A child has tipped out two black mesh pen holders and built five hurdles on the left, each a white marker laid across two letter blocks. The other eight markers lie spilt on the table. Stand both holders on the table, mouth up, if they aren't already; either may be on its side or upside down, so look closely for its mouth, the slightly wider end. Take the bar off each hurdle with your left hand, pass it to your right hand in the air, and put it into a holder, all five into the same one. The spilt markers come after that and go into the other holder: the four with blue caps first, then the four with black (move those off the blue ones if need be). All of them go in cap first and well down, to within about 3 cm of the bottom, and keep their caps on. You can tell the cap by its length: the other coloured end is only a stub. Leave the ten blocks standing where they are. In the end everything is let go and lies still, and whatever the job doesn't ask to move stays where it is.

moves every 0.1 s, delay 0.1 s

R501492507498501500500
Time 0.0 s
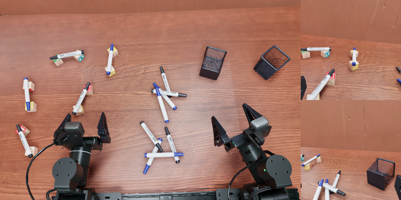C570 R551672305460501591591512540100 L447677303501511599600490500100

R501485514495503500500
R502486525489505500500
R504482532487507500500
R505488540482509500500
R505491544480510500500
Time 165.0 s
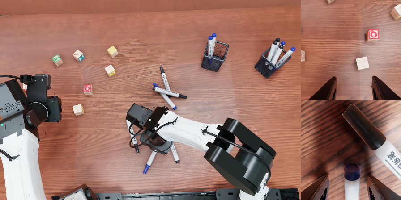C570 R500723288495599491590500457016 L420680314498583556600500504038

R504506499500501498484
R503505499501501498488
R503505499501501498488
R503505499500500498488
R498488504502500501490
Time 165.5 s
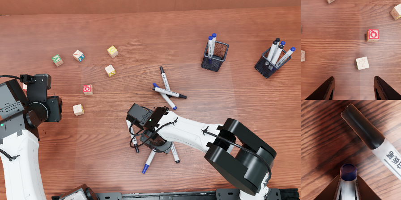C570 R500723288495599491590500456013 L420680314498583556600500504040

R491471508504500503490
R492454510505499505490
R491439514507499507490
R504436522510497511490 L511494506500496499500
R517441528511494513490 L522488511500492499500
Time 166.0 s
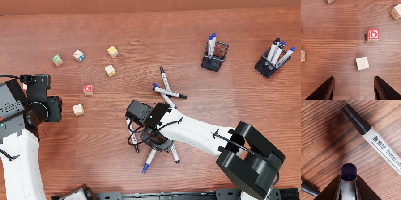C570 R501708291490599494589506456014 L422680314498583556600499504040

R529442539515490515490 L537489514497485496500
R535444544517487516490 L543490514495479495500
R538448548522483515490 L547491515494473493500
R537450549526481514490 L548493516494469493500
R536452549530479511490 L550495517494466493500
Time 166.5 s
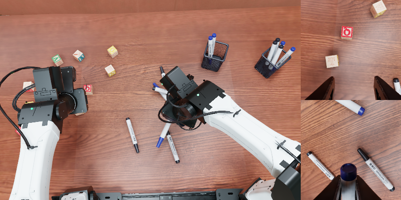C570 R515688311469594516588534466014 L443682318499589545598493517040

R536452549532479510490 L551496519494464493500
R536454549534479506490 L553496520494463492500
R536455549535480502490 L555497520495463492500
R536457549538481497490 L558497520496464492500
R536457550541483493490 L560499520496465492500
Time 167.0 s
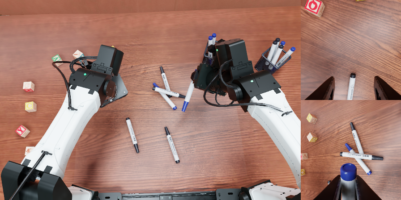C570 R533669340454571553586552505014 L471686324494597525584492553040

R537463551541484488490 L561501520495465492500
R537471552540486485490 L562503519495466491500
R538478553540489481490 L564504518495467490500
R538488553537492478490 L565506515494468490500
R532503544530495478490 L563508514494471490500
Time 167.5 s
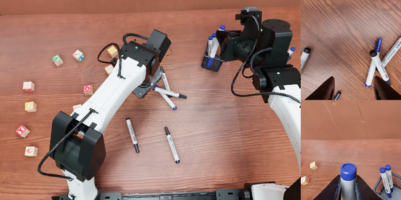C570 R548654364456538581589526536014 L493690331495599512561493579040

R526511537525497479490 L560510512493473490500
R514525523514497485490 L552513509494476491500
R507534513506498490490 L545515507495479492500
R501534506501498494490 L531521500495484496500
R500529504500499496490 L521527495494488499500
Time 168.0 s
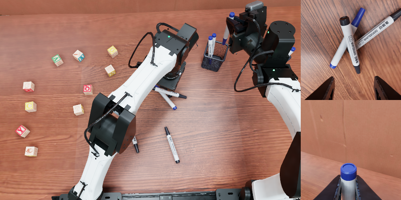C570 R555662374459525588591502542014 L512700335502600501536498593040

R500519503 L513525495496493500500
R500511503 L509521497498496500500
R500506502 L506512496
R500504502 L503508494
R500504502 L503505495
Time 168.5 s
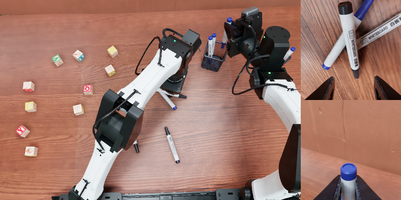C570 R555664374459525588591501542014 L514706336503600500532500595040

R500505502 L504504495
R500505502 L503504495
R500504502 L503504495
R500504502 L503504495
R500504502 L503504495
R500504502 L504504495
R500504502 L504504495
R500504502 L504504496
R500503502 L504504496
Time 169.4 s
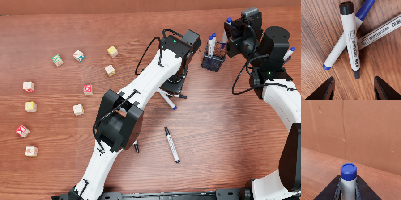C570 R555665375459526588591500542014 L514706335503600499532500595040

L504504496
L504504496
R500498500 L504504496
L503503496
L502501498
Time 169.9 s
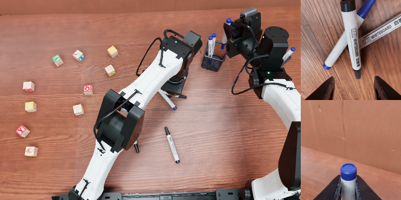C570 R555666375459526588591500542014 L515707334502600499532501595040

hold
hold
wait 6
R500507501500500501506 L503503502501496500496
R500516501 L505506503501492500500
R500534501 L505512503500489500500
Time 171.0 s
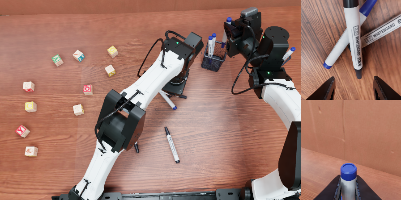C570 R555665376459522589591498542014 L516709334502600498528502596037

R500551500495500501500 L506515505501488499500
R501559501494500501500 L505517505501491499500
R501558501495500501500 L502519501500494500500
R502553502496500501500 L499524496498497502500
R502551502496500501500 L497527494497498502500
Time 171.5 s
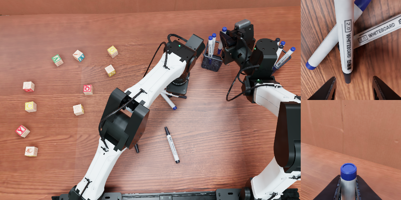C570 R555683377459523588591498542014 L518714337504600501519498598037

R502544502496500501500 L496525494498499502500
R501538501496500501500 L496521494
R501525499497500501500 L496514495
R501515498497500501500 L496509495
R501509497 L496506496
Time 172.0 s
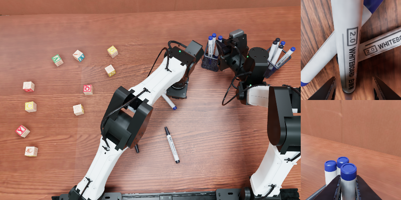C570 R555694378459524588591499542014 L518720336504600501518499598037

R501507497 L496505496
R501507497 L497505496
R501507497 L497505496
R501507497 L496505496
R501506498 L497505496
R501505499 L497505496
R501504499 L497505496
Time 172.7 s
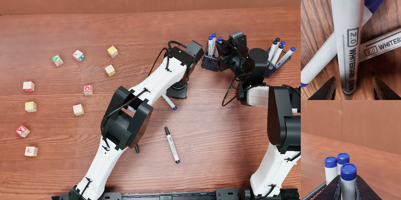C570 R555695378459525588591499542014 L518720336504600501518499598037

R501503499 L496505496
R500503499 L496505496
R500503499 L497504497
R500503499 L498503497
R500503499 L498503498
R500502499 L498503498
R500502500 L497503498
L498503498
L498503498
L497503498
L498503498
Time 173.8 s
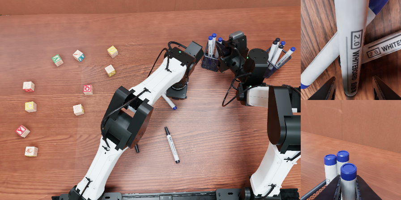C570 R555696378459525588591500542014 L518721336503600500518500598037

L497503497
L497503498
L498503498
L498503498
L498503498
R500500500500500500523 L498502498499500501495
R500500500500500500523 L498503498499500501495
R500499500500500500512 L498502498499500501494
L498502499500500501494
L499501499500500500494
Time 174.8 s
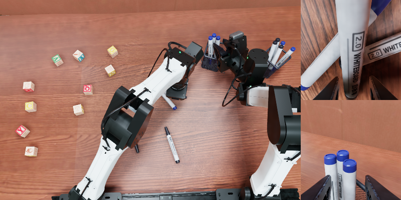C570 R555696378459525588591500542036 L518721336503600500518500598028

L498501499500500501494
L498501498499500501494
L498501498499500501494
L499501499500500500494
L499501500500500500494
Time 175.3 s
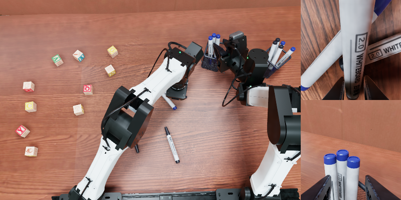C570 R555696378459526588591500542036 L518721336503600500518500598017

L498501499500500501494
L498501498500500501494
L498500499500500501495
L498501498499500501495
R502487497502500499500 L501490502501500500507
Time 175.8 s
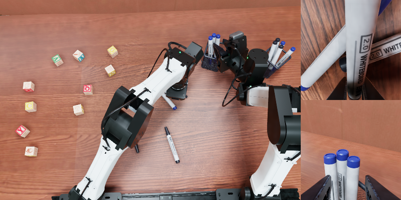C570 R555696378459526588591500542036 L518721336503600500518500598014

R504475493503500499500 L505480507503500498500
R507461487504500499500 L505470507503500498500
R508448483506500499500 L504463506503501498500
R509431481507499499500 L504458502503503498500
R509422480506499498500 L507453500503505497500
